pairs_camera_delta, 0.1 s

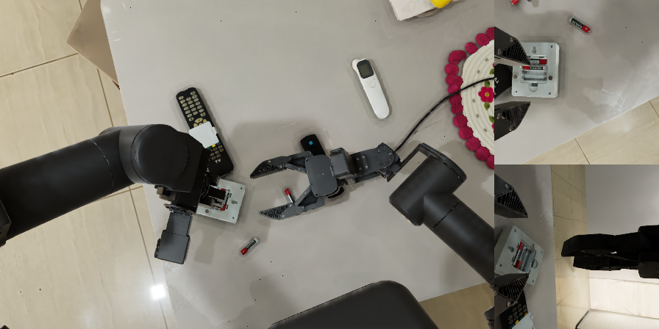R 19 54 983, -93 28 24, -23 -95 20, 69. L -89 63 956, 0 19 98, -97 -22 4, 47. Camera 1063, 0 -20 -98

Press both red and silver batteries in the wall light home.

R: position x=+6 y=-2 z=-4 rotation rx=+0.2 ry=-0.1 rz=+0.1 grip=+1 | L: position x=-1 y=-1 z=-4 rotation rx=+0.0 ry=+0.4 rz=-0.5 grip=+13
